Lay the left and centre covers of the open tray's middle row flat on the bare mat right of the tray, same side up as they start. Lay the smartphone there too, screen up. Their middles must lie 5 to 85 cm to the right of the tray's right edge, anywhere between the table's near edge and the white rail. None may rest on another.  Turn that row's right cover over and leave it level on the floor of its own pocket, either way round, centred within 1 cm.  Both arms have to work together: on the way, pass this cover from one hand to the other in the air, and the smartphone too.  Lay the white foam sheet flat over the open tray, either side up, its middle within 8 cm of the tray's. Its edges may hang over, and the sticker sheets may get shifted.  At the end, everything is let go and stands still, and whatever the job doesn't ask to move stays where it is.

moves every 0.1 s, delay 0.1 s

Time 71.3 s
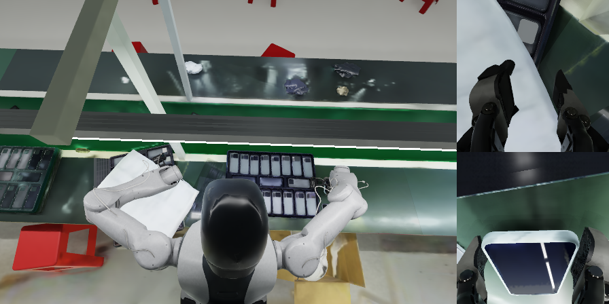C568 R659830321513599496521501598089e618708283 L419811344476589539583498555036e383710278

R500504501 L471508510502485503495
R500503500 L478507506501489502500
R500502500 L480508506500488502500
L473510509501483502500e510502513
L480507507501489502500e509497513
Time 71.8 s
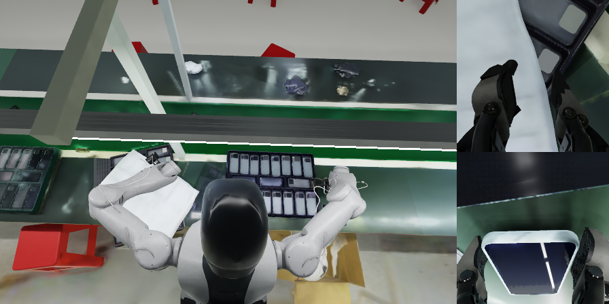C568 R659832321513599496521501598089e617710284 L407815348465587534568499573032e385711282

L478506506501489503500
L472508509502484503500
L479508506501489502500
R500501500500500500518 L494504501500497501500e506497507
R500500500500500500518 L500502499e504495505
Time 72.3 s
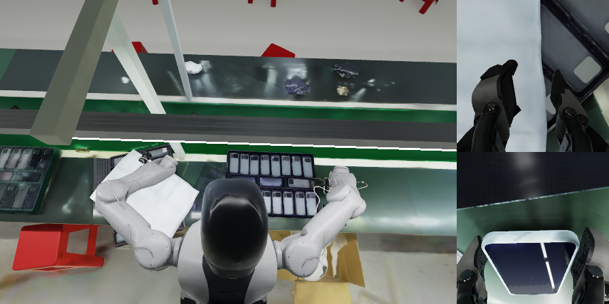C568 R659832321513599496521501598089e617710284 L397817353455585529552499585032e389712286

R500500500500500500515
hold
hold
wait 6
R500485500
R500470500
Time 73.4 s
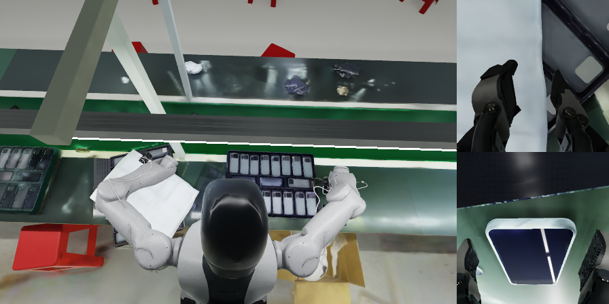C568 R659832322513599496521501598105e617710284 L397818352455585528552499586032e390711287

R502463501
R508465498502502501500 Le505491507
R515466495502503503500 Le506489508
R515472494501504503500 L499498501
R521477494502506503500
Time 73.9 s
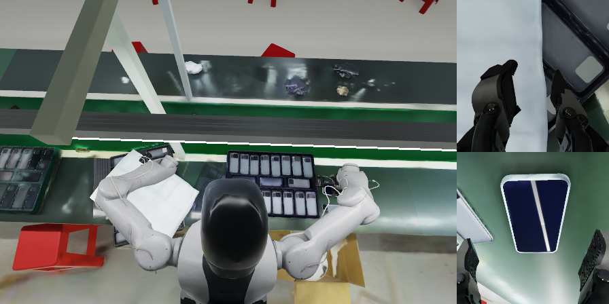C568 R662815320510599496522501597105e621697277 L397818353455585528552499585032e391708289

R526478492502507505500
R532479489502507505500 Le507490508
R532479489502507504500 Le508488509
R532479488502508504500 L500498501
R529481489502507504500
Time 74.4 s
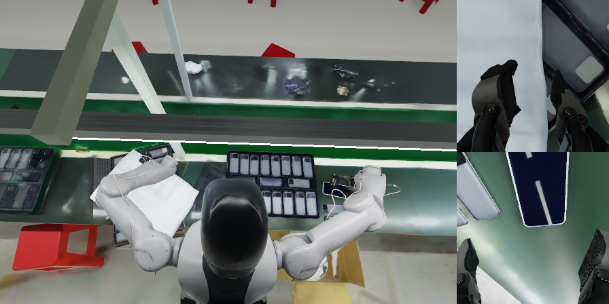C568 R673804315501600499533501594105e625696272 L397818352455585528552499585032e393706291

R520489491501505502500
R517492492500504502500
R515491493500503503500e498510505 Le507491507
R517492492500503501500e498509505 Le508490508
R514494492499503500500 L498499501
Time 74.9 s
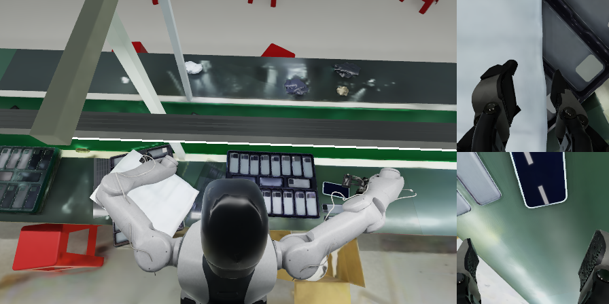C568 R682798312494600502540500592105e626701271 L397818352455585528552499586032e394705292

R511495495
R509496496500502500500
R508497495
R507497496500501501500 Le506493506
R506497496 Le506492506
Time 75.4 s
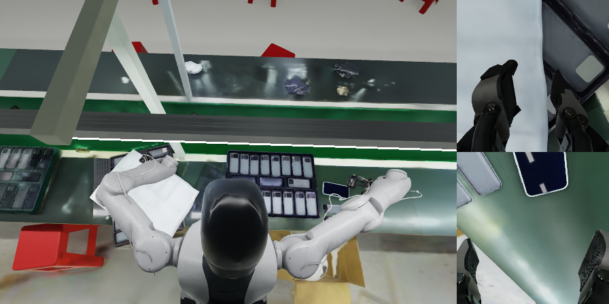C568 R686795310493600503543501590105e626704271 L397818352455585528552499585032e395704292

R508497495500502500500 L499498501
R506498496
R504499497e498507503
R502500498e498504504
R502500496
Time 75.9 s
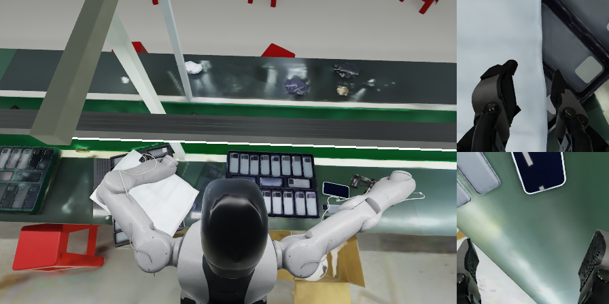C568 R688794309491600504545500589105e626708271 L397818352455585528552499586032e396702294

hold
hold
hold
hold
L500503500
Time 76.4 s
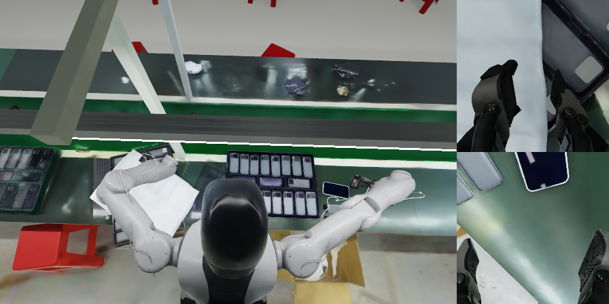C568 R688794308492600503545501589105e626708272 L397818352455585528552499586032e396702294

L500506500
L499507500
L500507499499501500500
L500507500
L499507500
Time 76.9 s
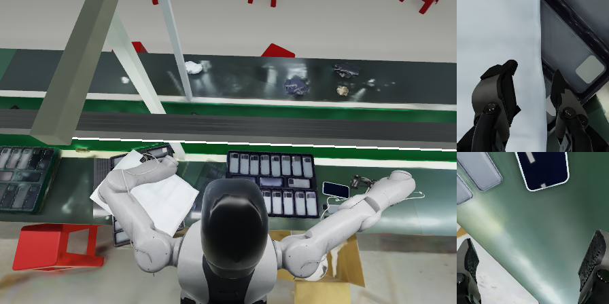C568 R688794308492600503545501589105e626708272 L397820353456585528552499585032e397703295

L498507500
L499507500
L499507500500501500500
L500507500
L499507499e505502504
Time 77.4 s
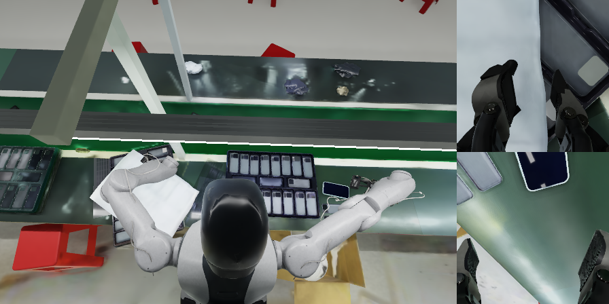C568 R688794308492600503545501589105e626708272 L397823353456585528553499585032e398705296

L499507499e505502504
L498507499
L499507500
L499507498
L500505499
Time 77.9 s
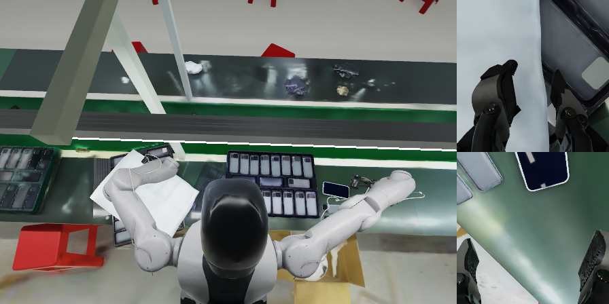C568 R688794308492600503545501589105e626708272 L397826353456585529553499585032e400706297

L500504499
L500504499
L500505499
L500500500
L500500500
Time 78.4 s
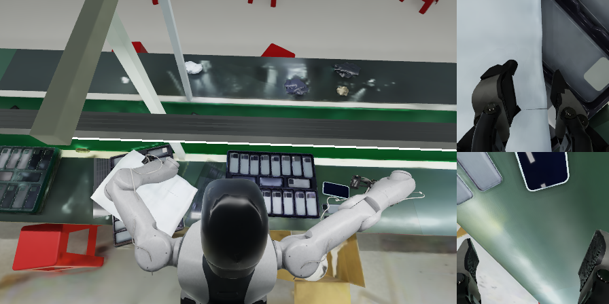C568 R688794308492600503545501589105e626708272 L397827353456585529553499585032e401707297

L500500499
hold
hold
L500501499
L500501499500500500469
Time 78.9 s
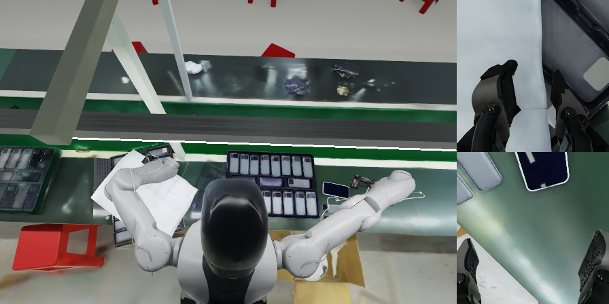C568 R688794308492600503545501589105e626708272 L397827353456585529553499585032e401707297

L500501500500500500469
L501501501500500500481
L501501500500500500493
L501501500500500500493
L501500500500500500493
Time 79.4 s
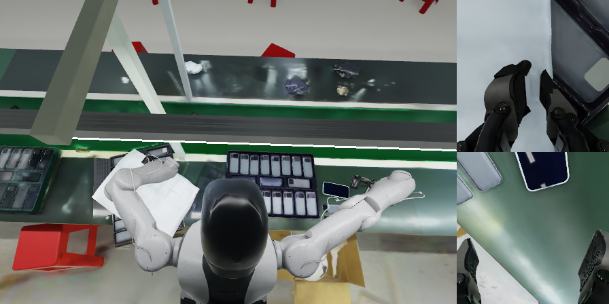C568 R688794308492600503545501589105e626708272 L397827353456585528553499585008e400707297

L500493500
L500485500
L499475501
L498469501
L498479501
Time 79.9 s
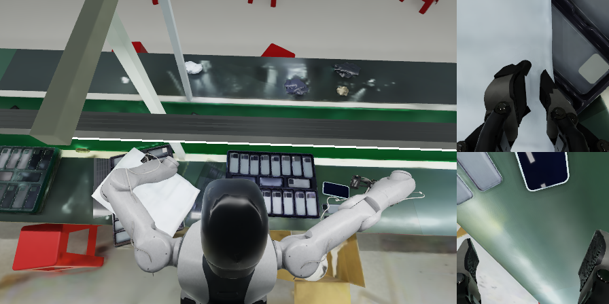C568 R688794308492600503545501589105e626708272 L397821353456585528553500585008e399703296

L498492501
L498499499
L498499499
L498499499
hold
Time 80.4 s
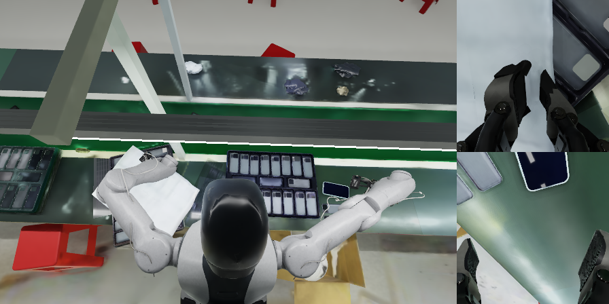C568 R688794308492600503545501589105e626708272 L397818353456585529553499585008e397701294

hold
hold
hold
hold
L499481502506500495493
L498462504512500491493
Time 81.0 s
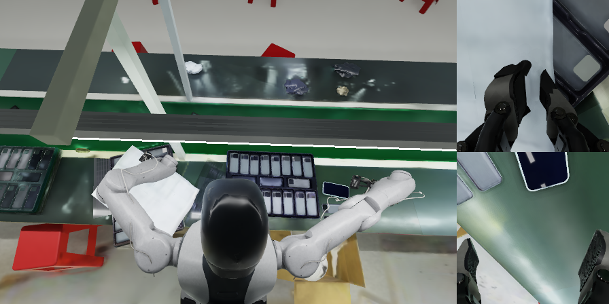C568 R688794308492600503545501589105e626708272 L397816353457585530553497585008e395700292

L496452505515500489493
L497452504515501488493
L496453502515500488493
L496453500515500489493e470511433
L494452497509500494493e477515441
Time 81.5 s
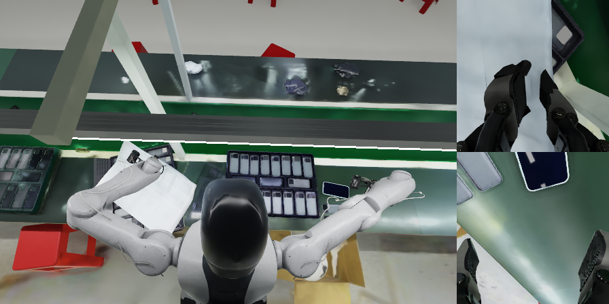C568 R688794308492600503545501589105e626708272 L395794354474582550551467580009e379692270

L493449495502500498493
L494445496498502502493
L492444494495502505493
L490444491494502506493
L486441485492503508493e522419496
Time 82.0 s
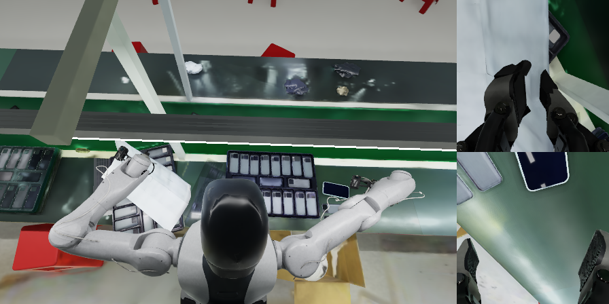C568 R688794308492600503545501589105e626708272 L392771349475584548553470580009e374692251

L478435481491502510493e531412491
L475434482492501511493
L480443483491501509493
L482446484492502509493e543446489
L482446484492502509493e548449490
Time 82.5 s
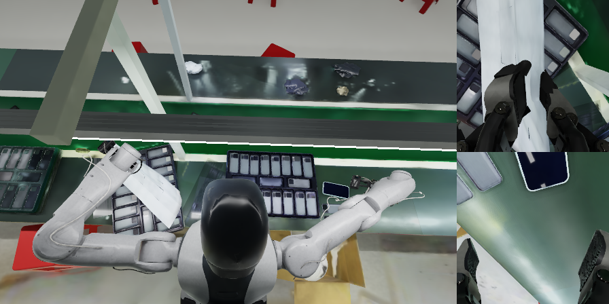C568 R688794308492600503545501589105e626708272 L385744340466587534559492580008e387659247

L482446483491501509493
L488466491496500506493
L494487499e513491498
Le506496501
hold
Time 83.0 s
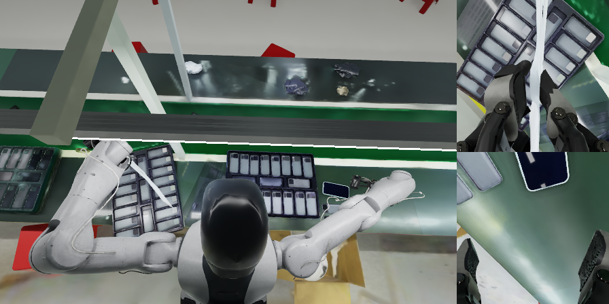C568 R688794308492600503545501589105e626708272 L379727335458587528561504579008e402645243

hold
hold
hold
hold
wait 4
L500499494499508503493
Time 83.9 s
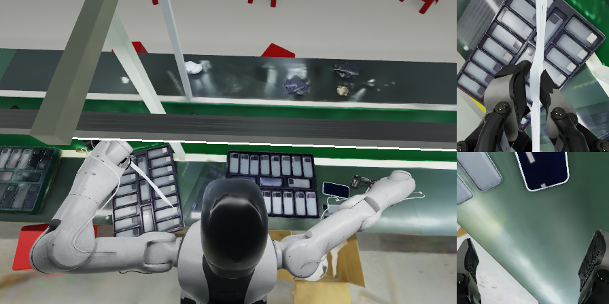C568 R688794308492600503545501589105e626708272 L379728335458586527561504579008e403644243

L500498489498516506493
L500497484498518507493e519489476
L500496483499517507493e519490474
L498496482499516507493
L499497483499517506493
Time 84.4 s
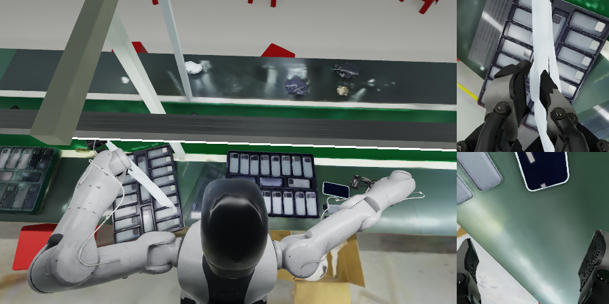C568 R688794308492600503545501589105e626708272 L379726330458582538580514558008e409641233

L499497483499517506493
L499497484499517506493
L499497484499517506493
L499497483499517506493
L499497484500517506493
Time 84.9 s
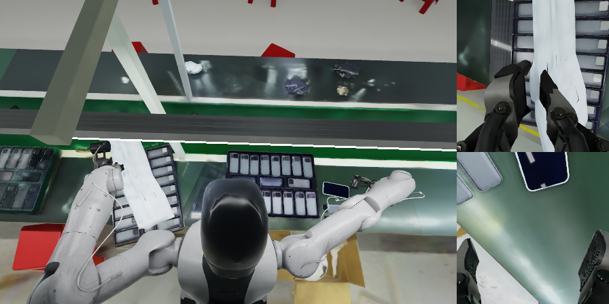C568 R688794308492600503545501589105e626708272 L378725322464579550593525528008e412642219

L499497485500517506493
L499497484499517506493
L499497484499517506493
L499497485500517506493
L499497485500517506493
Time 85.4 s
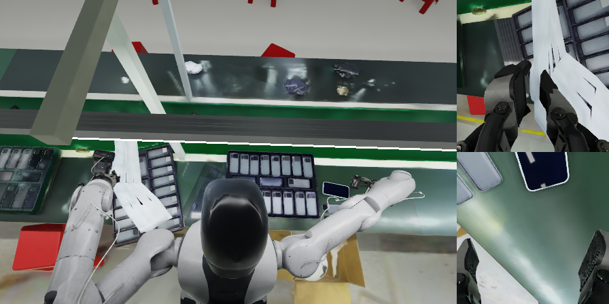C568 R688794308492600503545501589105e626708272 L378724315474576560593536495008e416646207

L499497485500517506493
L499497486500517506493e506510482
L499497486500517506493e504511483
L498496486500516506493
L499495488500516506493
